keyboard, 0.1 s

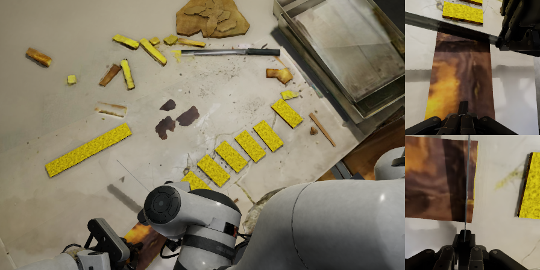R -34 884 1, 10 99 -12, 63 3 78, 17. L -177 883 -39, 50 84 21, 70 -26 -66, 1. Camera 943, 0 95 31, 100 0 0

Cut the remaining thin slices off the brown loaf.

R> s1 x17 L> x1
